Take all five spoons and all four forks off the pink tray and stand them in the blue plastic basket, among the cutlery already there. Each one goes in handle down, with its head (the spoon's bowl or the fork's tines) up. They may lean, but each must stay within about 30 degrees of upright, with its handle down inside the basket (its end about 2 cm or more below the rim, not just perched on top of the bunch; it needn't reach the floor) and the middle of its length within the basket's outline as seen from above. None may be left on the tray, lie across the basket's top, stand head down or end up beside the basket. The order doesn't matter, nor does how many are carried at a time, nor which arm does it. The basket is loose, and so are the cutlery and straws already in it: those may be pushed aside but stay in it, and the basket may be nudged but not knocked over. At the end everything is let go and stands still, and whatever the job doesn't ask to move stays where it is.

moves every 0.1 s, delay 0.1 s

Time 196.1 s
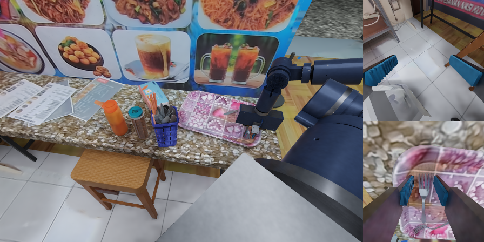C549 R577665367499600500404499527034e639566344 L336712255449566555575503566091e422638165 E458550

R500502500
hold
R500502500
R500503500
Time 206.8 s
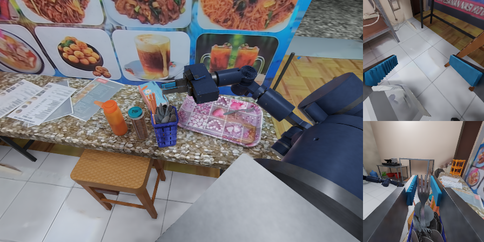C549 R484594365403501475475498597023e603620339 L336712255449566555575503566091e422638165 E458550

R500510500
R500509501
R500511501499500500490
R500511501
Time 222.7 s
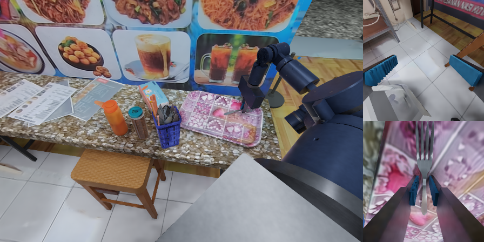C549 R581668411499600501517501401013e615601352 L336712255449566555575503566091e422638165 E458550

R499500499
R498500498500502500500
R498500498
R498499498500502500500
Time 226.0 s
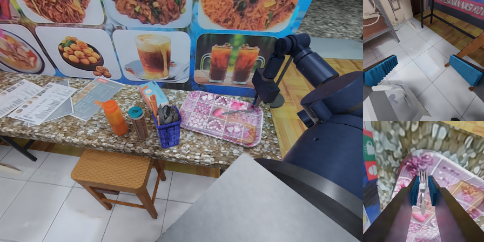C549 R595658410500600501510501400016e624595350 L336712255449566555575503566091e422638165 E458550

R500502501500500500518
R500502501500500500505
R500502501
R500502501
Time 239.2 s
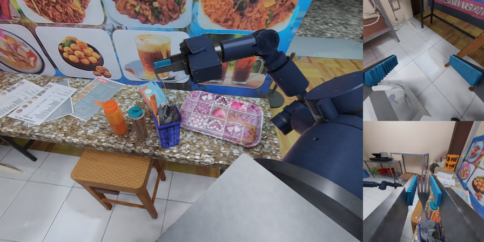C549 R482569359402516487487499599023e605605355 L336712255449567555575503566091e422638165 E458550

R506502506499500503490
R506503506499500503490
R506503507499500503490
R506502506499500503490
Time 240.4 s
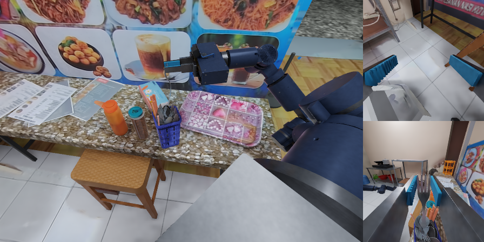C549 R488573365401504487487500599023e606616344 L336712255449567555575503566091e422638165 E458550

R499509500
R499509500
R499510500
R500510500
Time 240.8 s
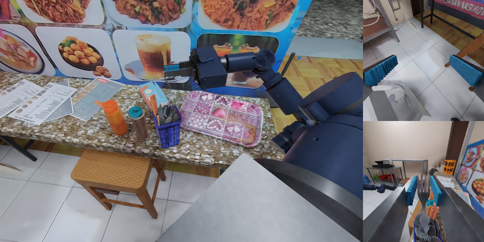C549 R487577365401504487487501599023e605618342 L336712255449567555575503566091e422638165 E458550

R500509499
R499509499
R499509500
R500509500
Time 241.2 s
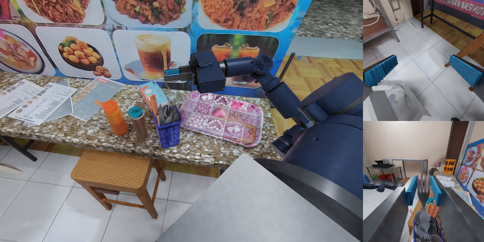C549 R487581365401504487487501599023e605620339 L336712255449567555575503566091e422638165 E458550

R500509500
R499510500
R499510500
R499509500
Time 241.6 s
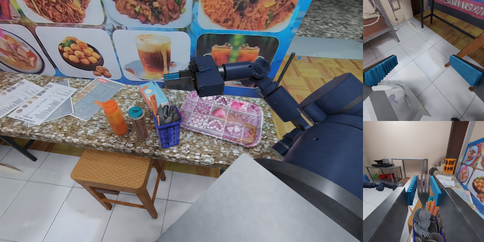C549 R487585365401504487487501599023e605621337 L336712255449567555575503566091e422638165 E458550

R500509499
R500509499500500499490
R499509500
R499509500
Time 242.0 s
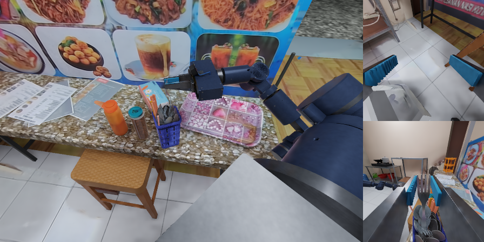C549 R487588365401505487487501599023e605623335 L336712255449567555575503566091e422638165 E458550

R499510500
R500510500
R500509500500500499490
R499509500
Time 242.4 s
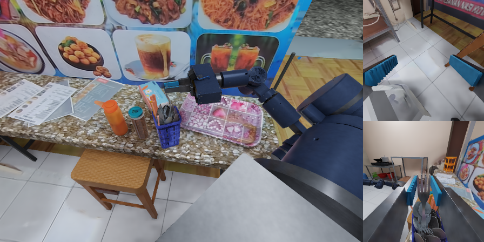C549 R486592365401505487487501599023e604624333 L336712255449567555575503566091e422638165 E458550

R499509500
R499509500
R499509499
R500509499
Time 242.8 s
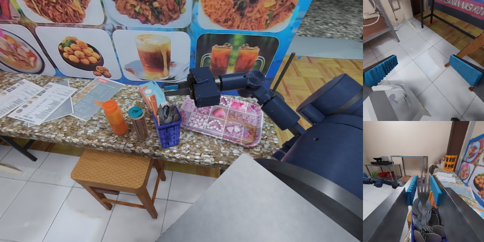C549 R486596365401506487487500599023e604625331 L336712255449567555575503566091e422638165 E458550

R500510500
R499510500500500499490
R499510501
R499510501
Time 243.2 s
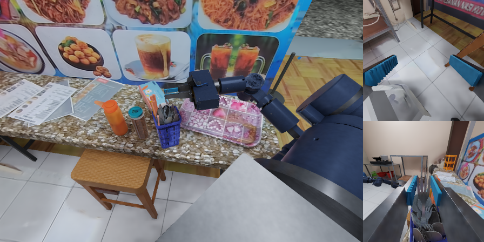C549 R486600366401506488488500599023e603626329 L336712255449567555575503566091e422638165 E458550

R499510501
R499509501
R498509501499500501490
R498510501
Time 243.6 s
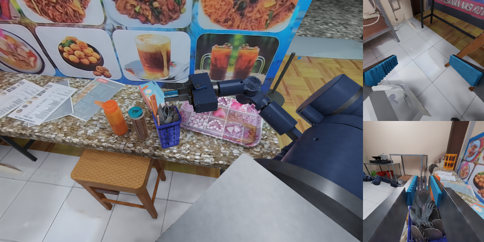C549 R485603366401506488488500599023e602627328 L336712255449567555575503566091e422638165 E458550

R499509501
R499509501
R499509502
R499509502498500501490
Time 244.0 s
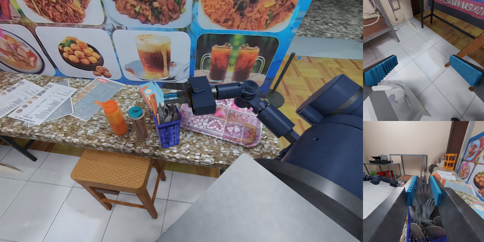C549 R485607367401505488488500599023e601628326 L336712255449567555575503566091e422638165 E458550

R499506501
R499505500
R499506501
R499506501
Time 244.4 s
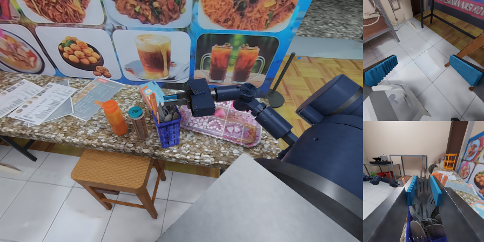C549 R484610368401504488488501599023e599629325 L336712255449567555575503566091e422638165 E458550

R499506501
R499505501
R499505501
R499505501499500501490
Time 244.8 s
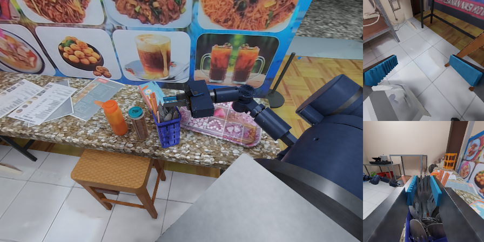C549 R484611368401504488488501599023e598630324 L336712255449567555575503566091e422638165 E458550

R499505501
R500504500
R500504500
R500504501
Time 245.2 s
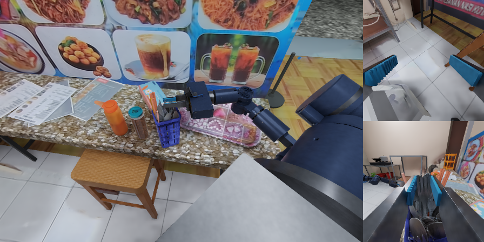C549 R483613368401502488488501599023e597630323 L336712255449567555575503566091e422638165 E458550

R499504500
R499504500
R500503500
R500504500
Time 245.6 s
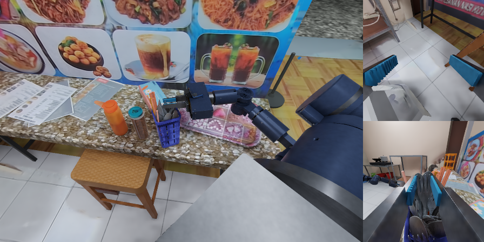C549 R483614369401502488488501599023e597631323 L336712255449567555575503566091e422638165 E458550

R500504501
R500503501
R500503500
R499504500499500500490
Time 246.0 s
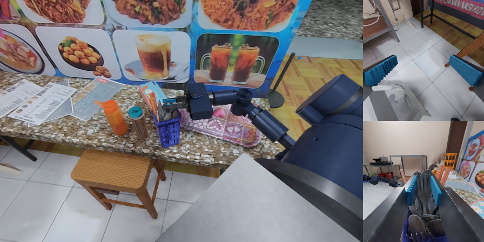C549 R483615369401502488488502599023e597631323 L336712255449567555575503566091e422638165 E458550

R499504501
R500504501
R500503500
R500502500
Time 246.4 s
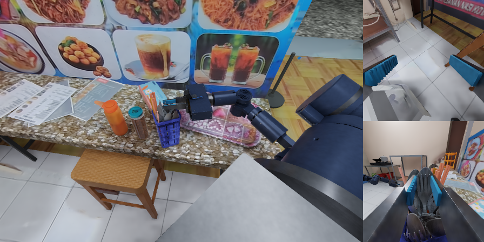C549 R483616369401502487487502599023e596631323 L336712255449567555575503566091e422638165 E458550

hold
hold
hold
R500501500500500500514
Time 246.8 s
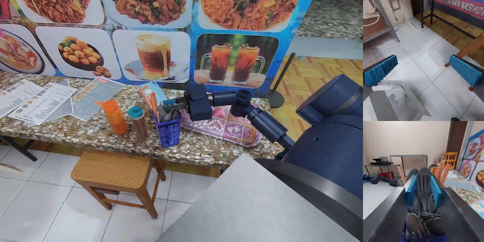C549 R483616369401503487487502599023e596631323 L336712255449567555575503566091e422638165 E458550

R500501500500500500511
R500501500500500500506
hold
hold
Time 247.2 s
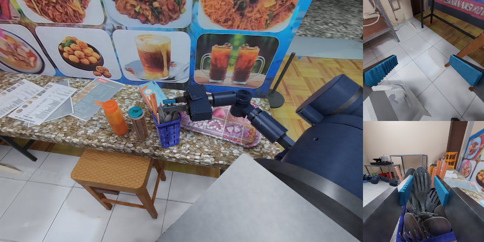C549 R483617369401503487487503599035e596631323 L336712255449567555575503566091e422638165 E458550

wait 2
R503496501
R506491501
R510487502500500499500
R513483503500500498500
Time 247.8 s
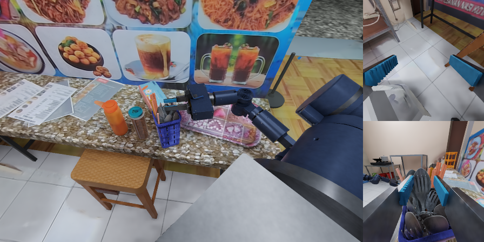C549 R484615369401503487487503599035e598630324 L336712255449567555575503566091e422638165 E458550

R521478508501500492500
R528474512503500486500
R529476513504500483500
R528479513504500483500
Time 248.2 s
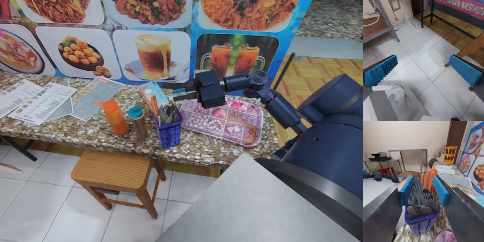C549 R494605373402517488488505599035e607622333 L336712255449567555575503566091e422638165 E458550

R527479514504500483500
R527479514503500483500
R524481513503500485500
R520483511503500487500
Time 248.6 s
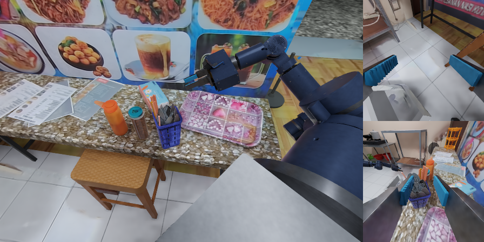C549 R505597378410541488489503599035e615606348 L336712255449567555575503566091e422638165 E458550

R514488507502500491500
R510492505501500495500
R505496503
R501498501
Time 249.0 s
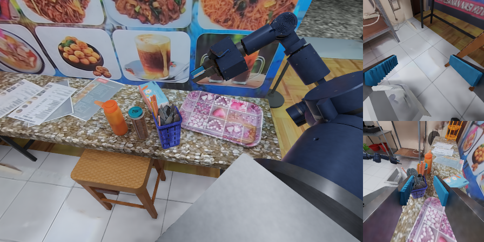C549 R510593381415552489489502599035e616597354 L336712255449567555575503566091e422638165 E458550

hold
hold
R500506499500500499465
R501512497501500499465
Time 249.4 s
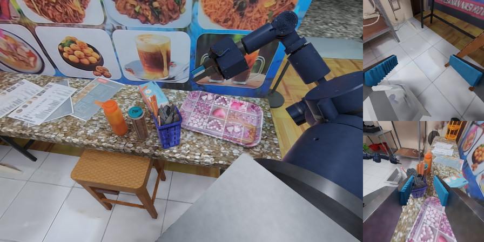C549 R510593381415552489489503599026e617596354 L336712255449567555575503566091e422638165 E458550

R501514496501499499482
R501514496
R501513496
R501509497
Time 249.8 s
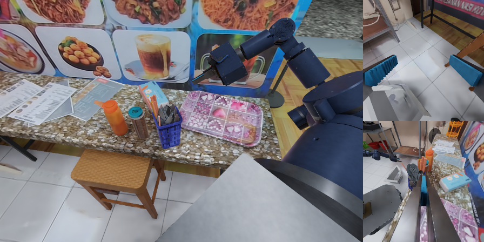C549 R511598379416553489488502599000e618598352 L336712255449567555575503566091e422638165 E458550

R500509498500500499500
R501512497
R501514496501500499500
R501514496
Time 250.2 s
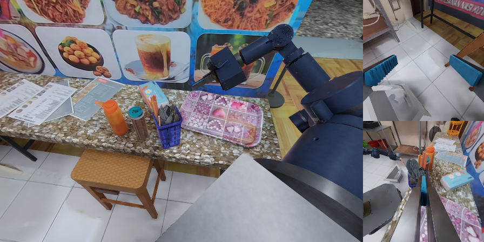C549 R511603378417554489489502599000e619600350 L336712255449567555575503566091e422638165 E458550

R501514496500499499500
R501514496
R501514496
R500510497500500499500
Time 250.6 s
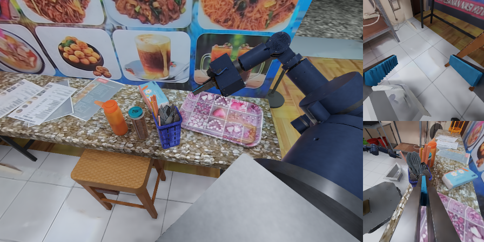C549 R512609377417555489488502599000e620602347 L336712255449567555575503566091e422638165 E458550

R500510497
R501512497501500499500
R501515496
R501514496
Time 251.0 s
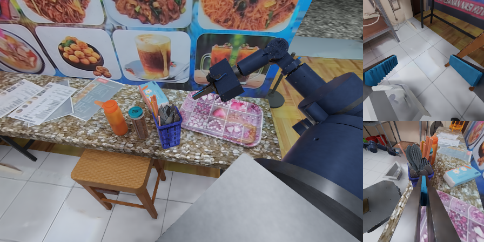C549 R512614375418556489488501599000e621604345 L336712255449567555575503566091e422638165 E458550

R501514496500499499500
R501514496
R501514496500500499500
R501510497
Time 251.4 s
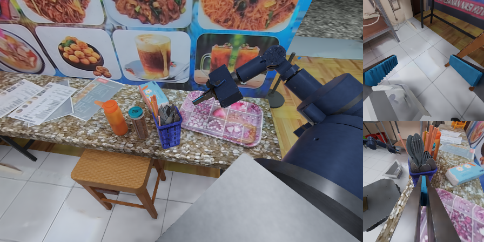C549 R512619374419557489487501599000e621606342 L336712255449567555575503566091e422638165 E458550

R501510497501500499500
R501513497
R501514496
R501514496500499499500
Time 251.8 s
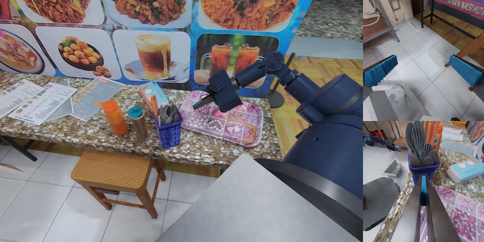C549 R513624373419558489487500599000e622608339 L336712255449567555575503566091e422638165 E458550

R501514496
R501514496
R500514496500500499500
R500510497
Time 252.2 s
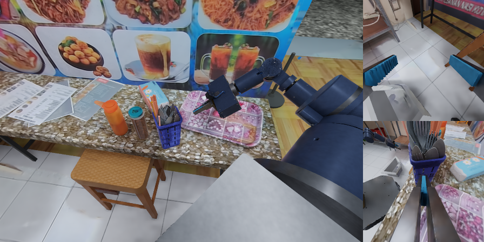C549 R513630371420559489486500599000e622610337 L336712255449567555575503566091e422638165 E458550

R500510497
R500512497501499499500
R499514496
R499514496
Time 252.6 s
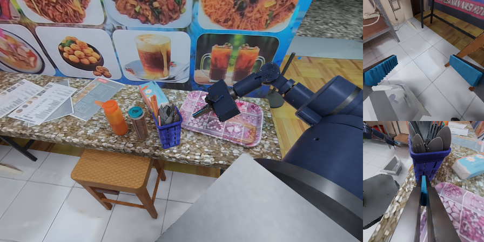C549 R513634370421560489486499599000e622611335 L336712255449567555575503566091e422638165 E458550

R499514496
R499514497500500499500
R499514497
R499509497
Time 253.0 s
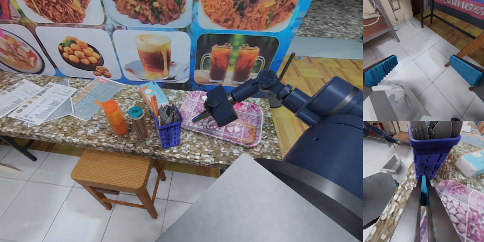C549 R512640369421561489485499599000e622613332 L336712255449567555575503566091e422638165 E458550

R497509497
R495512498
R494513498
R494512497
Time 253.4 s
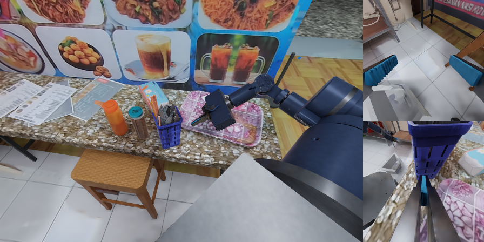C549 R511645368421561489485499599000e620615331 L336712255449567555575503566091e422638165 E458550

R494512497
R494513497
R494512498
R495509498
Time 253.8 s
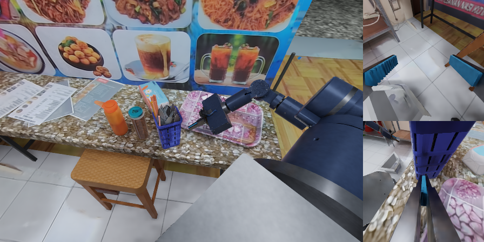C549 R508650367421561489485499599000e619617329 L336712255449567555575503566091e422638165 E458550

R495507498
R494507498
R494507498
R495506498
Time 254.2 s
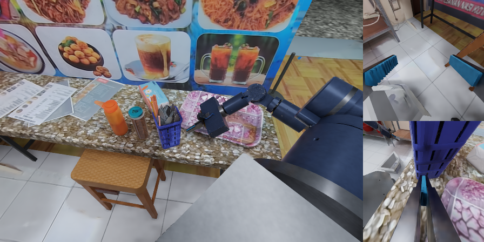C549 R506654366421561489486499599000e617619328 L336712255449567555575503566091e422638165 E458550

R495505499
R495504499
R496504498
R496504499
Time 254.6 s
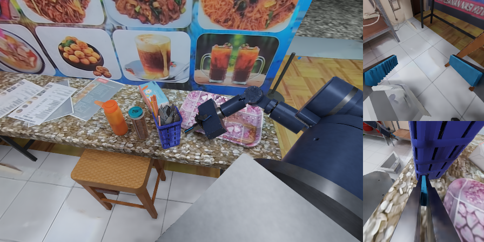C549 R504656365421561489486499599000e615620328 L336712255449567555575503566091e422638165 E458550

R497504499
R497503499
R497503499
R497502499
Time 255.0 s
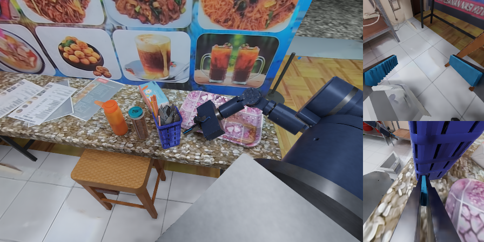C549 R503657365421561489486499599000e614621328 L336712255449567555575503566091e422638165 E458550

R498502499
R498502500
R498502500
R498501500
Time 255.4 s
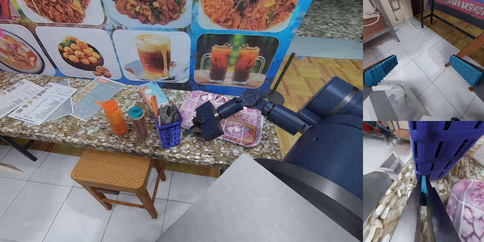C549 R502658365421561489486499599000e614621328 L336712255449567555575503566091e422638165 E458550

R499502499
R499502499
R498502499
R498502500
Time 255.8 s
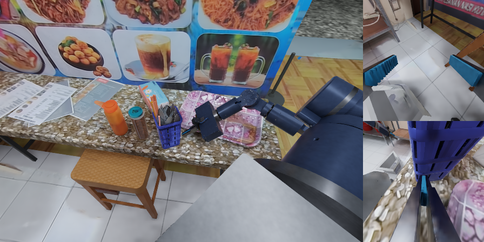C549 R502659364421561489486499599000e613621328 L336712255449567555575503566091e422638165 E458550

R498501500
R498501499
R499502499
R499502500
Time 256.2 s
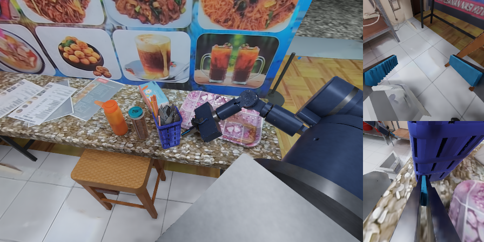C549 R501660364421561489486499599000e613622327 L336712255449567555575503566091e422638165 E458550

hold
hold
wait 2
R497500499
R495500498
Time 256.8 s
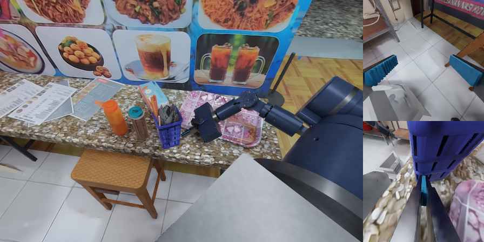C549 R501660364421561489485499599000e612622327 L336712255449567555575503566091e422638165 E458550

R494500498
R494500498
R495500499500500499500
R496500499
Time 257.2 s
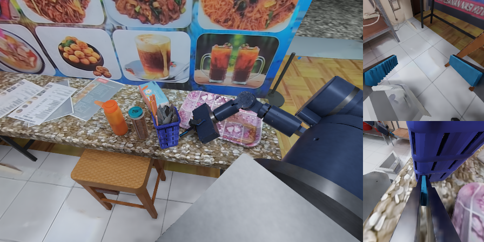C549 R498661363422561489486500599000e611623328 L336712255449567555575503566091e422638165 E458550

R496500499
R496500499
R496500499
R497500499
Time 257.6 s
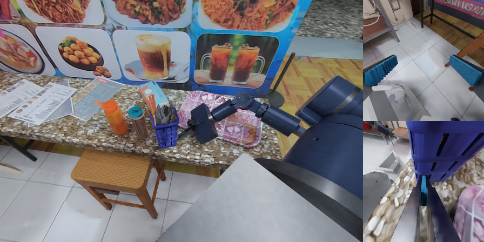C549 R497661363422562489485500599000e610623329 L336712255449567555575503566091e422638165 E458550

R497500499
R497500499
R497500499
R497500499
